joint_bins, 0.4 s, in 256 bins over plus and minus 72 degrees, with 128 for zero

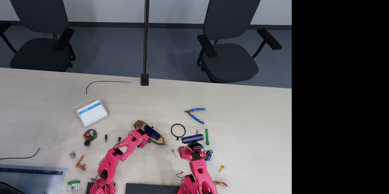R joints -15 -54 49 67 91, 158 -146 95, 46 11 -88, 23 -97 0, 18. L joints 39 32 -15 72 -94, 188 33 16, 1 1 -100, 70 71 1, 7. Camera -105 24 878, 57 0 -82, 4 -100 3

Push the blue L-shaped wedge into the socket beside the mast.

128 128 128 128 128 40 127 122 128 132 131 0
